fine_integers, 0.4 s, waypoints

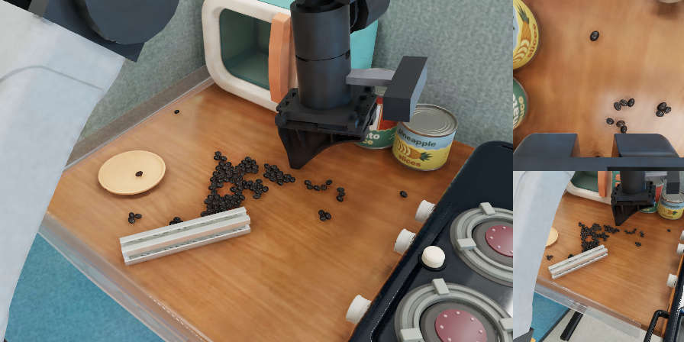R 442 27 13, 3 -15 -99, -97 -26 1, 4. Camera 51 -240 393, 58 49 -65, 64 -77 -1
44162,2741,1284,24119,-18443,1784,447

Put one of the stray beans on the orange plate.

44001,2781,4493,24114,-18436,1764,0
